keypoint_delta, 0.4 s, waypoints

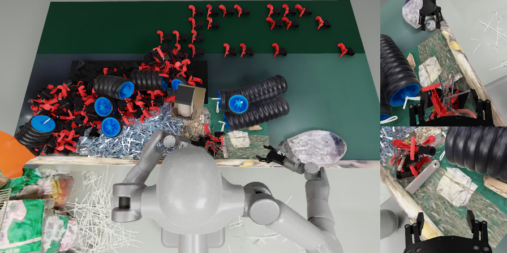R 387 1150 210, -68 56 48, 65 15 74, 71. L 84 1063 219, 81 58 -3, -28 35 -89, 71. Camera 1281, -1 95 30, 100 1 0

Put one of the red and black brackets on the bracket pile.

R500500500500500500500500500 L583480507455532492506509452
